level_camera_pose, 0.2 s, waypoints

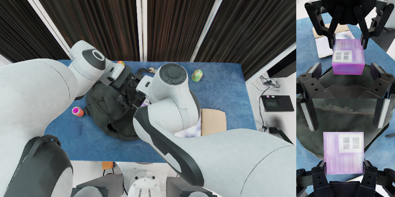R 36 669 218, -9 99 5, 52 0 86, 54. L -22 659 255, 72 57 -39, -48 1 -88, 85. Camera 848, 1 93 37, 100 -1 0
R509667305491599505552500586054 L495665314572557461452501412085

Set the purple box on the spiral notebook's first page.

R530670297492599506551499586014 L491660312560576474467494406058
